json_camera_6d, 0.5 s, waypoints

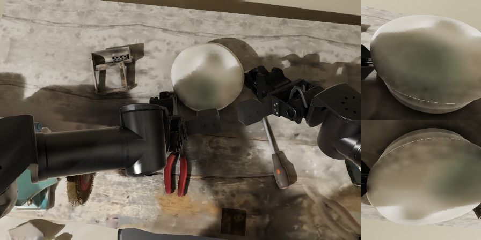R 173 -117 918, -46 -39 80, -17 -84 -52, 0. L -27 -65 906, 9 -53 85, 17 84 51, 0. Camera 883, 0 -29 -96
{"right": {"position": [0.173, -0.117, 0.918], "rotation": [-0.871, 0.375, -0.318, -0.173, -0.839, -0.516], "gripper": 0.000}, "left": {"position": [-0.027, -0.065, 0.906], "rotation": [0.981, -0.100, -0.164, 0.171, 0.844, 0.509], "gripper": 0.000}}

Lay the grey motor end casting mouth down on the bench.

{"right": {"position": [0.177, -0.117, 0.916], "rotation": [-0.868, 0.378, -0.323, -0.175, -0.840, -0.514], "gripper": 0.000}, "left": {"position": [-0.032, -0.063, 0.902], "rotation": [0.981, -0.098, -0.170, 0.172, 0.845, 0.506], "gripper": 0.000}}
